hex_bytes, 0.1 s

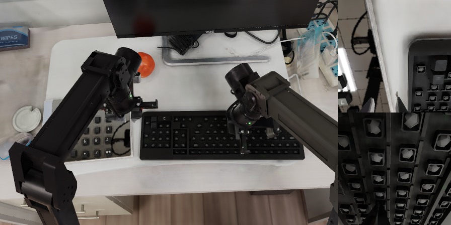R 97 843 312, -24 97 0, -2 0 -100, 0. L -172 805 335, 0 100 -6, 100 0 0, 23. Camera 867, -7 91 40, 100 8 0

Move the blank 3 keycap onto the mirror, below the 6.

800800800800800800FFF8038828028027FA80BBDE
